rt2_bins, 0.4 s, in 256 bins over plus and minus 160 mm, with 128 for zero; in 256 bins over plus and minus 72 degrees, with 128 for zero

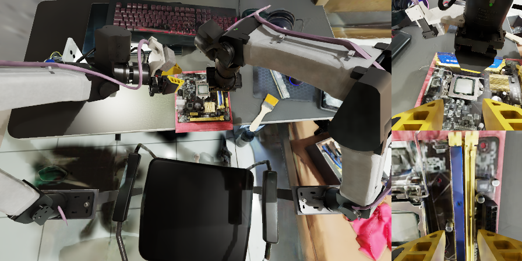R 360 -87 28, 14 1 -99, 1 -100 -1, 29. L 356 44 105, 17 -90 -40, -98 -19 -1, 34. Camera 58 2 552, 28 -1 -96, -2 -100 0

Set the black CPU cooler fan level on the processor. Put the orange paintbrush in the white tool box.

0 125 124 173 128 127 126 175 114 183 165 129 132 146 159
